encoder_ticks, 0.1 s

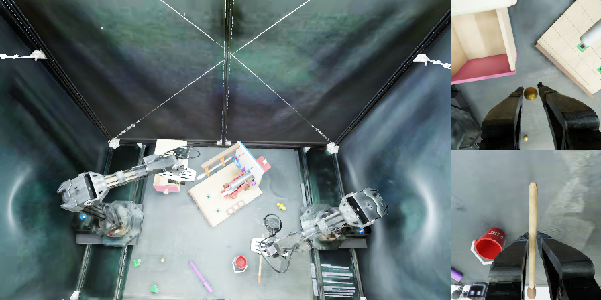R joints 23 -5 37 -9 51 127, -107 -174 87, 6 13 -99, -13 -98 -14, 8. L joints 30 -3 21 1 73 -52, 158 194 156, 0 1 -100, -16 -99 -1, 16. Camera -209 9 1248, 44 -1 -90, 2 -100 2
2311,1996,2468,1945,2629,3495,8,2386,2010,2283,2055,2874,1456,16

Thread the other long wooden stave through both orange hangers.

2292,1968,2474,1921,2643,3560,0,2326,2056,2227,2071,2865,1414,0
